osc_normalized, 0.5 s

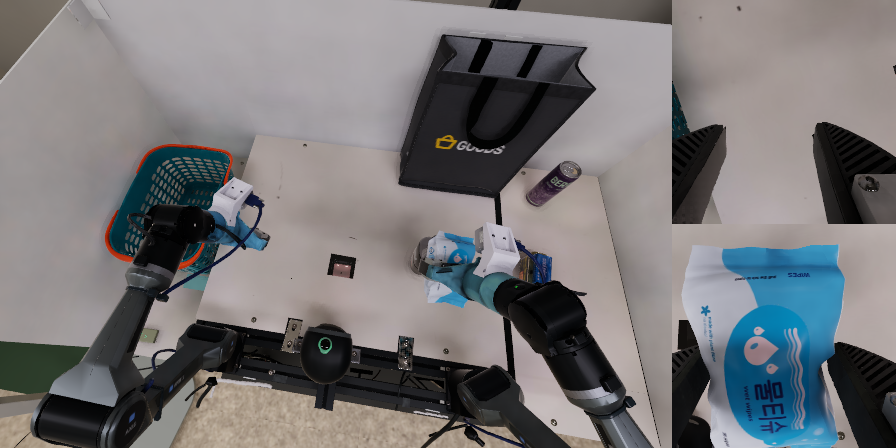R 205 -181 358, 46 19 -87, 2 -98 -20, 78. L 244 256 302, 37 -13 -92, -32 -95 0, 58. Camera 1 15 947, 41 7 -91, 16 -99 0

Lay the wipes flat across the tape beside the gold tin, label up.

[0.043, -0.337, -0.073, -0.159, -0.009, -0.081, 0.17, 0.000, 0.000, 0.000, 0.000, 0.000, 0.000, -0.24]
